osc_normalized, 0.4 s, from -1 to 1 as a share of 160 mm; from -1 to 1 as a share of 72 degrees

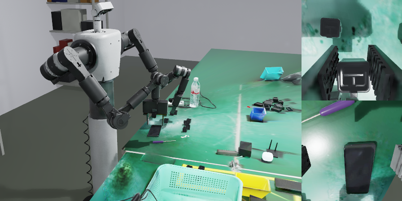R 377 -43 107, 0 1 -100, -98 -18 0, 80. L 402 252 76, -31 -4 -95, -10 100 -1, 29. Camera 950 -1675 877, -32 88 -34, 94 35 0

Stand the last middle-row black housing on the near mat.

[0.000, 0.000, 0.000, 0.000, 0.000, 0.000, -1.00, -0.205, 0.135, -0.177, 0.000, -0.004, -0.057, 0.41]
